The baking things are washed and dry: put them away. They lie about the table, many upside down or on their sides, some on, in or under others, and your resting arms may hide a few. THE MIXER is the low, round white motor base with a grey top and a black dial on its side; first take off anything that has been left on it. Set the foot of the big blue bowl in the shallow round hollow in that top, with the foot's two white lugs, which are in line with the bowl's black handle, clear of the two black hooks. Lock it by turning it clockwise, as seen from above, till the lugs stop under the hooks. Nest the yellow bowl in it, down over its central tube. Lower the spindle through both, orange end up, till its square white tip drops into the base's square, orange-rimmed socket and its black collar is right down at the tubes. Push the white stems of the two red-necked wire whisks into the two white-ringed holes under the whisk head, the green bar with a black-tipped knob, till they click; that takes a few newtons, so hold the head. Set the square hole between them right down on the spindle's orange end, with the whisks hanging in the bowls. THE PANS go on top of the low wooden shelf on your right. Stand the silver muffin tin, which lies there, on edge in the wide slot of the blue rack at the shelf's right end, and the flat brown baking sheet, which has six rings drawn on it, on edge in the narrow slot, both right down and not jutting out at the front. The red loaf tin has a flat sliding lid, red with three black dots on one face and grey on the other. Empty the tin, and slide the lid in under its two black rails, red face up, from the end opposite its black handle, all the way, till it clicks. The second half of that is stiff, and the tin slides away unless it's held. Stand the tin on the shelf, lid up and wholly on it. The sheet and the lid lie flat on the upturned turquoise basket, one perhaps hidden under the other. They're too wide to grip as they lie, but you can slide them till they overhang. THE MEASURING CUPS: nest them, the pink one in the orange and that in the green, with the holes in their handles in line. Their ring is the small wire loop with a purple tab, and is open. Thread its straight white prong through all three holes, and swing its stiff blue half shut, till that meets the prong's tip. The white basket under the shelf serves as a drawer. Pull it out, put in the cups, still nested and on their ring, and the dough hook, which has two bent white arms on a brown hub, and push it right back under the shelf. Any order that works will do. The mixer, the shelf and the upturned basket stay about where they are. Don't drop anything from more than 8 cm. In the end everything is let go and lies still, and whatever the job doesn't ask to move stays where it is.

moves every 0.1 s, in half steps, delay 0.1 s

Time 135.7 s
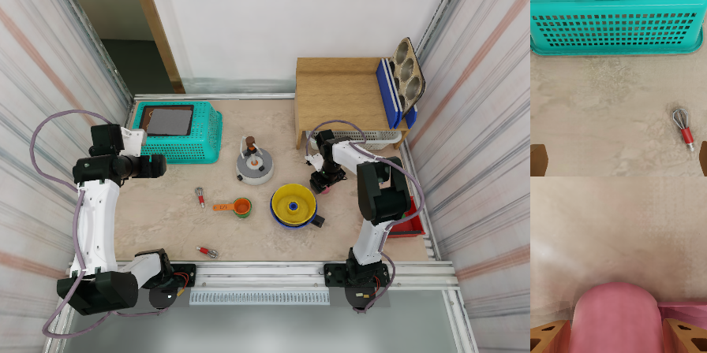C561 R551737370501600499584500554048 L409682362500583556600500500082

R500498500500500500507
hold
hold
hold
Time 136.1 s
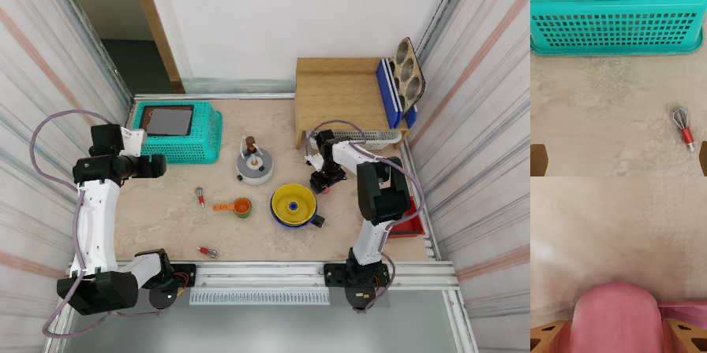C561 R551737370501600499584500554048 L409682362500583556600500500082

R499486498 L506498498504504502500
R499474498 L512496496508508501500
R499450498 L521494495517512503500
R499428498 L530494493522518503500
R485406496501496509500 L536500496524524505495
R469394491505492516500 L541498502525526504495
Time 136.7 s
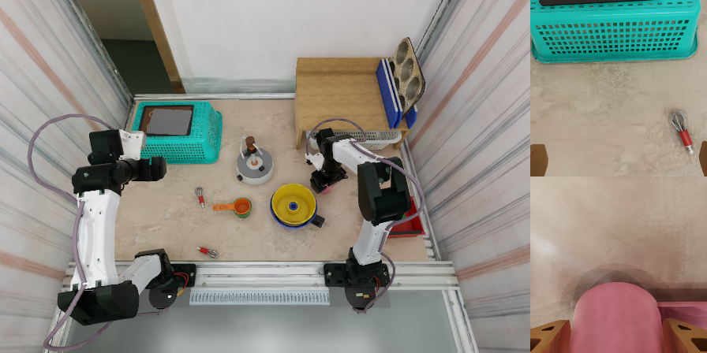C561 R551734370501600498584500554048 L411679359500578562600502498081

R457392479504490522500 L544498505527528503500
R461418477500490520500 L534500510521522502500
R451422474498486521500 L533496508521522502500
R446420473499484526500 L536494508524524502500
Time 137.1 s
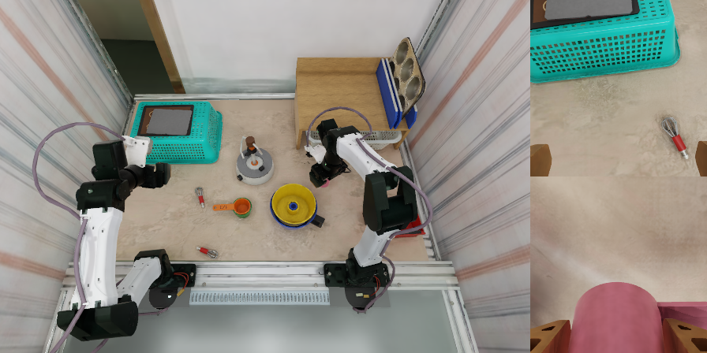C561 R547721369494600500583505555048 L416678358505570571599505488078

R436406470500482530500 L544496505525528504500
R448414476503484528500 L538498504521524502500
R447412475503484528500 L538494507522524503495
R443412470501484529500 L538496507524524502495
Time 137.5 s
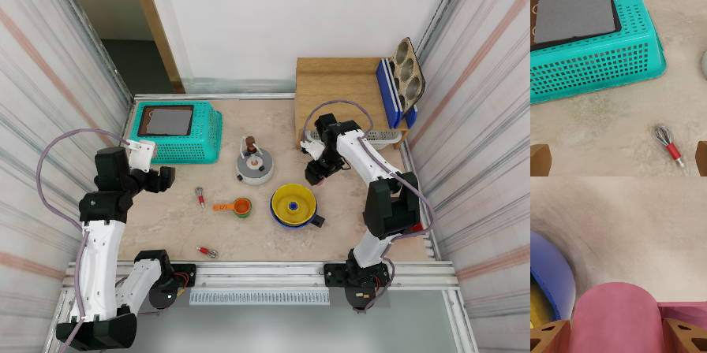C561 R541712366484599499580513559048 L420677357510563577598508480076

R434402467501482532500 L542496504527528503500
R444414471503484528500 L536494506524524502500
R446412470501484529500 L538490507525524504500
R444410467501482529500 L540490508525524504500
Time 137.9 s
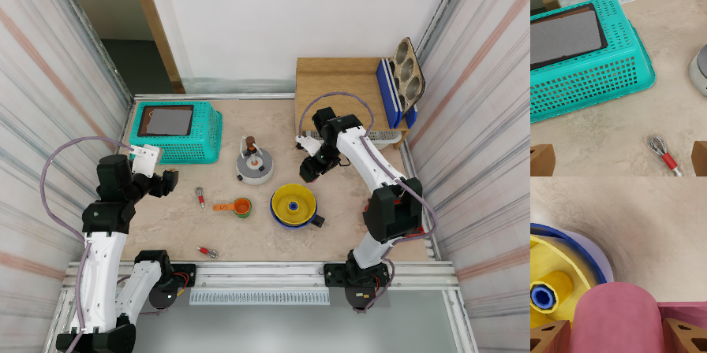C561 R534704364475597499576520562048 L423676356516556581596511474074

R435400466502480533500 L545492504528526504500
R445416469504484529500 L535492504524522502500
R446416463502484530500 L535490504525522504495
R442412461502482533500 L538488504527524503495
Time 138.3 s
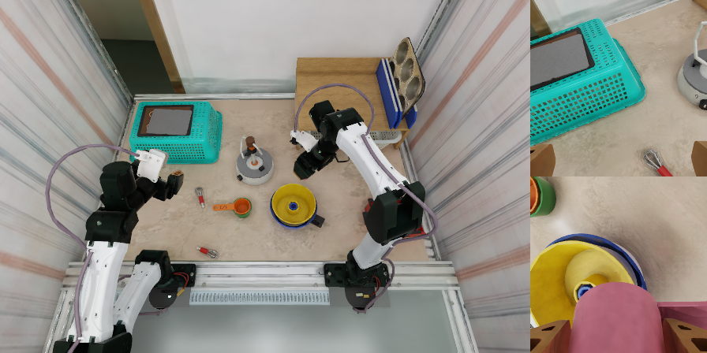C561 R527695362466594497570527566048 L428675355522548585593516467073

R430400459503480538500 L544490503528528504500
R442414465504484532500 L537492503524522502500
R440416462502482533500 L538488502527524503495
R436414457502482536500 L541486502528524504495
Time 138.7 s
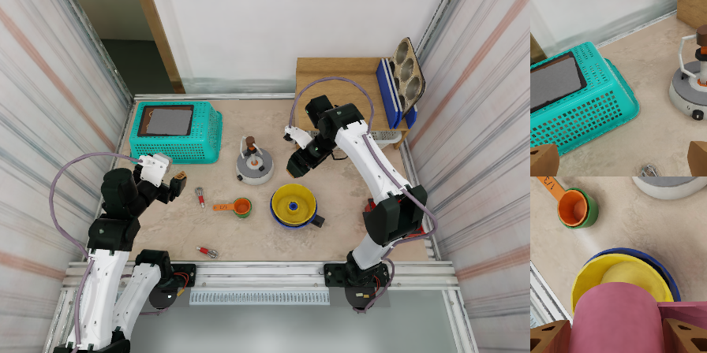C561 R520686359456589495562535570048 L432673354529539587590521461068

R425404456504480542500 L544486500531528505500
R440420462503484535500 L538488502525522504500
R439420460503486538500 L537486500527522503500
R433416460502484540500 L543484498530524503500
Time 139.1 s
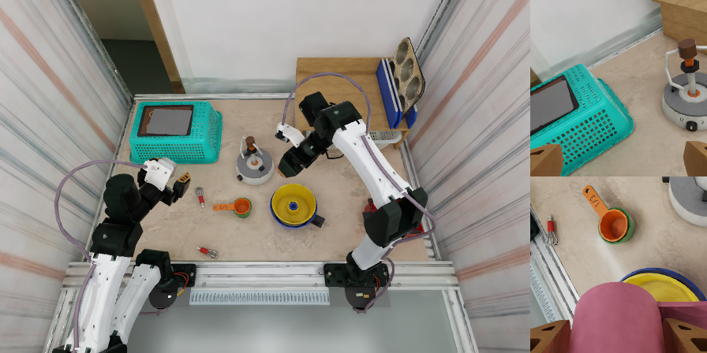C561 R511678355445583491552543574048 L436672354537530588585527455065

R425408458503482545500 L544486495532526504500
R416400457507480550500 L548484495535528504495
R413402459506480552500 L548480495538530504495
R416404463509482553500 L547478493536528506500
